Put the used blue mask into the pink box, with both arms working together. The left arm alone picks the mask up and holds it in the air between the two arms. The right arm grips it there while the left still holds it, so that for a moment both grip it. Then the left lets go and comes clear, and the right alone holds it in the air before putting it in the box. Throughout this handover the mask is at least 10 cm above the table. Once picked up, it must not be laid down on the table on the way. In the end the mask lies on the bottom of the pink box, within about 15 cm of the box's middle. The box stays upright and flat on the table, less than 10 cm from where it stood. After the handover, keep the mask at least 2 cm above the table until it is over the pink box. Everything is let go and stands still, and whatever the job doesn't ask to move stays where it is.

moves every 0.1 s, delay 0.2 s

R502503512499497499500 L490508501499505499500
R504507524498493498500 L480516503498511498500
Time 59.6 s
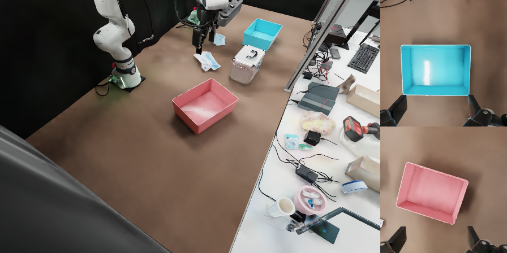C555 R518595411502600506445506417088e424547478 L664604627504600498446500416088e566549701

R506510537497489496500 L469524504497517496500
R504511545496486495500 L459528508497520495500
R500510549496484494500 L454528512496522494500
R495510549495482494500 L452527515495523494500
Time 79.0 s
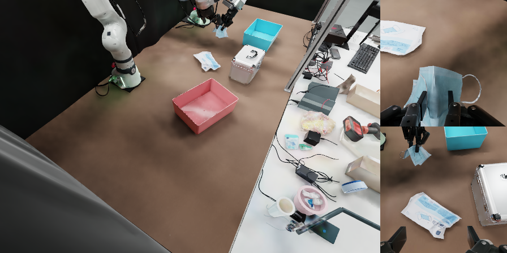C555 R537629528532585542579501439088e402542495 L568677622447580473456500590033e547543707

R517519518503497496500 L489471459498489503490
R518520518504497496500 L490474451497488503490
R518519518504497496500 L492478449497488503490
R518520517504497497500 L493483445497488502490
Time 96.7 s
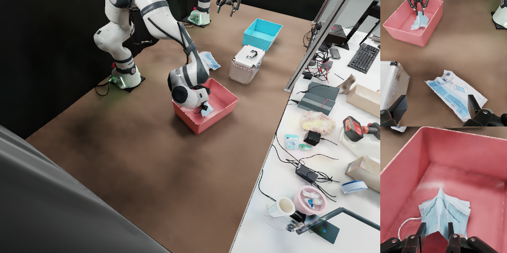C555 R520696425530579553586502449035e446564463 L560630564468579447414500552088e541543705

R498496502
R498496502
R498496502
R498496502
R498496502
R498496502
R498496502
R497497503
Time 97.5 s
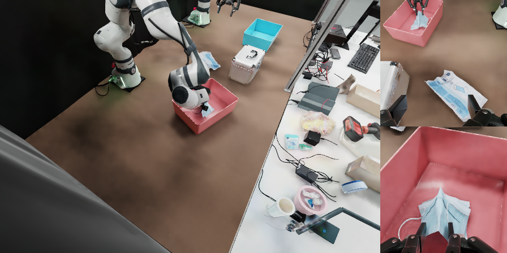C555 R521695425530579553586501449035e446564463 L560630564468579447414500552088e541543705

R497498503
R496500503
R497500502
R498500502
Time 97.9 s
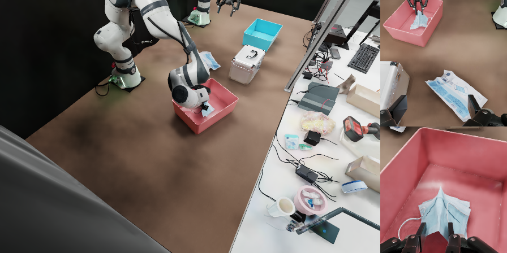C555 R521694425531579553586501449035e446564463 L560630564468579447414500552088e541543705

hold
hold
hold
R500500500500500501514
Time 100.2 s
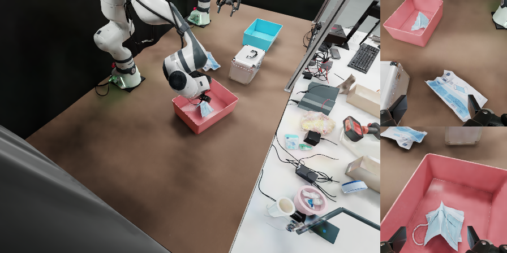C555 R519670423531579554585502448088e436555468 L560630564468579447414500552088e541543705

R497488494
R498498495
R498501495
R499502495
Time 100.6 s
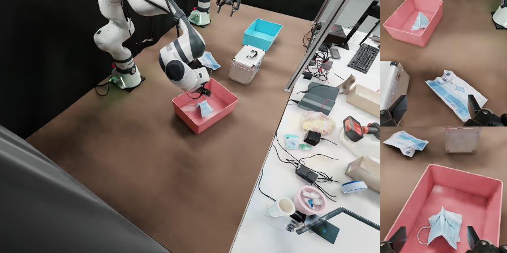C555 R518663423532578553585501448088e431553470 L560630564468579447414500552088e541543705

R499502495
R499501495
R500501495
R501501496
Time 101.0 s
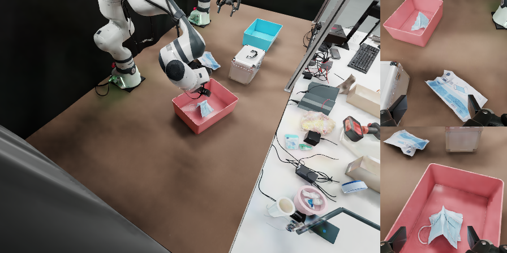C555 R518663423531579553586501448088e431553470 L560630564468579447414500552088e541543705

R501501497
R501502498
R501503498
R501503499
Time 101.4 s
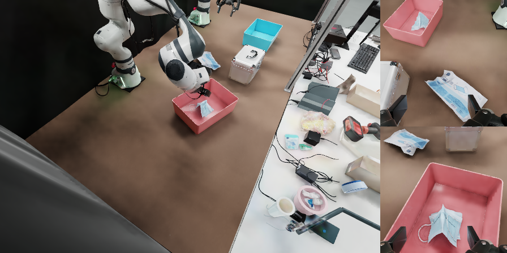C555 R518663422531579553586501448088e432553470 L560630564468579447414500552088e541543705

R501502499
hold
hold
hold
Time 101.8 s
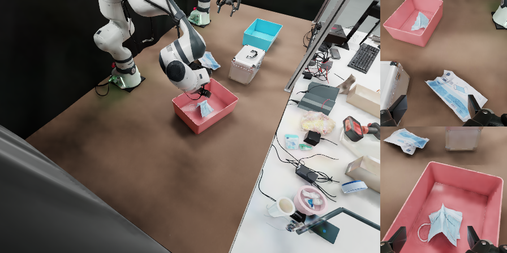C555 R518664421530579553586502448088e432553469 L560630564468579447414500552088e541543705

hold
hold
hold
hold
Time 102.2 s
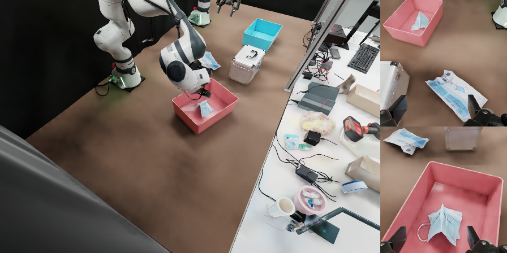C555 R518664421530579553586502448088e432553469 L560630564468579447414500552088e541543705

hold
hold
hold
hold
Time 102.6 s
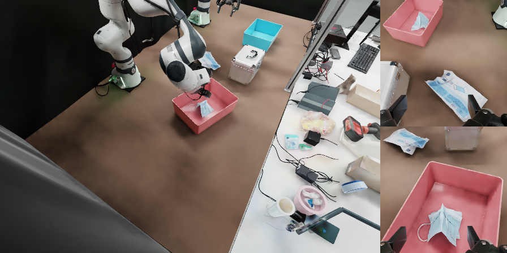C555 R518664421530579553586502448088e432553469 L560630564468579447414500552088e541543705

hold
hold
hold
hold
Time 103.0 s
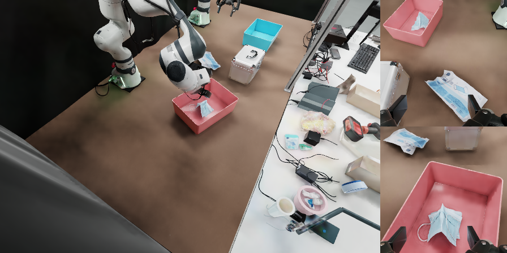C555 R518664421530579553586502448088e432553469 L560630564468579447414500552088e541543705

done
